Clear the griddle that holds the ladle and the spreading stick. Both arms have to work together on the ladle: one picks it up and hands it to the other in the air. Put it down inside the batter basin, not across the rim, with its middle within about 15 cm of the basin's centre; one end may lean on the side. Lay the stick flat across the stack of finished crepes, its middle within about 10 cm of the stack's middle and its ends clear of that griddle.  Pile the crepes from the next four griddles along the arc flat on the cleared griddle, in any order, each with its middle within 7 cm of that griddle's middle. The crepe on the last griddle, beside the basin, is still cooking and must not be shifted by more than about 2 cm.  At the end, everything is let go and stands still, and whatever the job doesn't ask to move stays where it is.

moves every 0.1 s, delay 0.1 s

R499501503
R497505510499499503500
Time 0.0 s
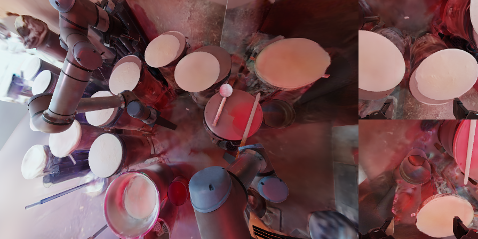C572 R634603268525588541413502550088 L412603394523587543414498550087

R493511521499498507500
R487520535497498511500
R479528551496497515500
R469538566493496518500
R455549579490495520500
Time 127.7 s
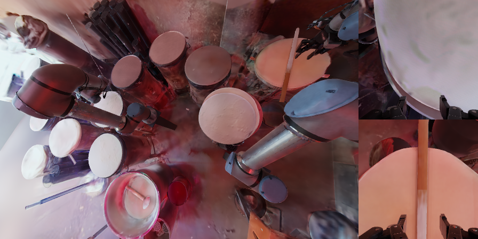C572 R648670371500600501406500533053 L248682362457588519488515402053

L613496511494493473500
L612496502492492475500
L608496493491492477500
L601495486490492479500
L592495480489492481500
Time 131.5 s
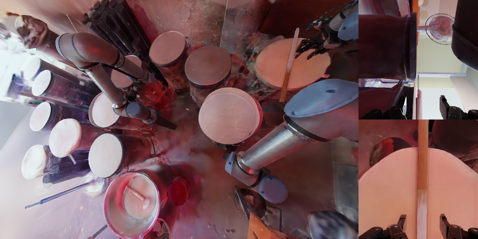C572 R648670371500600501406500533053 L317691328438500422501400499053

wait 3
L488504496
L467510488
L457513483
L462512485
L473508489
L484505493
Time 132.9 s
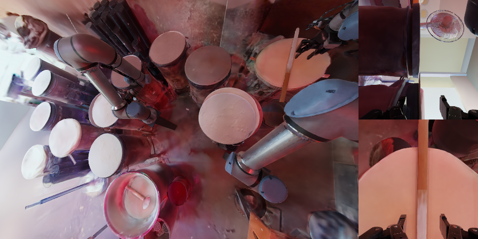C572 R648670371500600501406500533053 L306694323438500422501400499053

hold
hold
L501500501500500500460
L501500501500500500460
L501500500500500500460
L501500500
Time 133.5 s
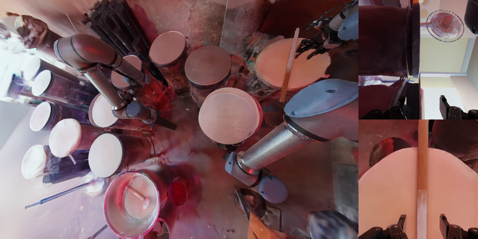C572 R648670371500600501406500533053 L306694323438500422501400499039

L500499500500500500461
L500499500500500500476
L500493500500500500487
L500486500500500500487
L500473500
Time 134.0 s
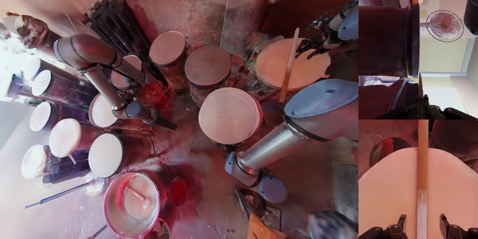C572 R648670371500600501406500533053 L307693323438500422501400499002

L500461500
L500466500
L500475500
L499485500
L499493500
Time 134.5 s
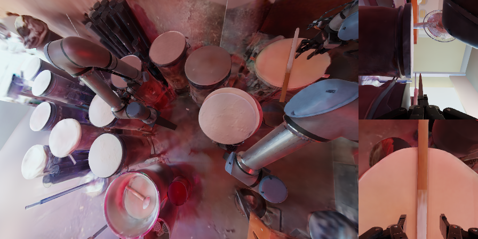C572 R648670371500600501406500533053 L307684323438500422501400500001

L499497500
L500499500
L500499501
L500500501
hold
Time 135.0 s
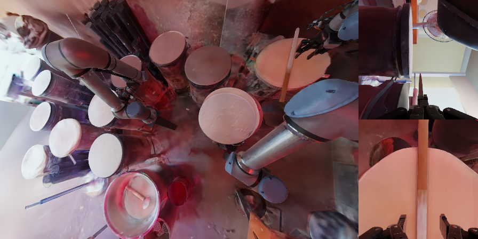C572 R648670371500600501406500533053 L306683324438500422501400499001

hold
L500500502
L500500508500503500499
L501500518500508500499
L503499531500514500499
L506499545500521500499
L511498558500527500499
L517497570500532500499
L526497581500537500499
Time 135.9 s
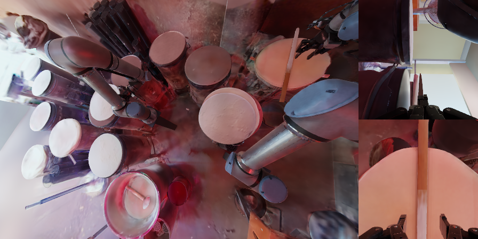C572 R648670371500600501406500533053 L308683336424500435500400499001

L536497590500542500499
L548497597500546500499
L562496601500550500499
L577496602500552500499
L592496600500555500499
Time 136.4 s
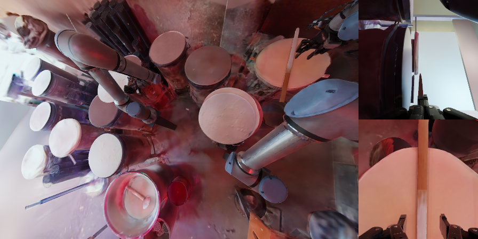C572 R648670371500600501406500533053 L321682365403501476500400498001

L575497574500542500499
L586497569500543501499
L598497563500545501499
L616496561500550501499
L595497545500540500499
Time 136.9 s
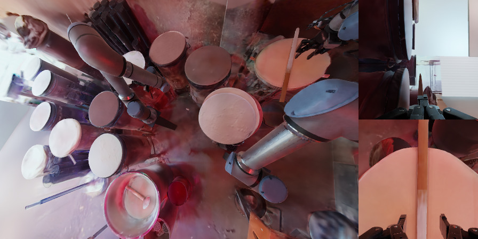C572 R648670371500600501406500533053 L348681388403500525499400499001

L606497538500542500499
L614497529500543500499
L628497521500547500499
L603497513500537500499
L607497504500538500499
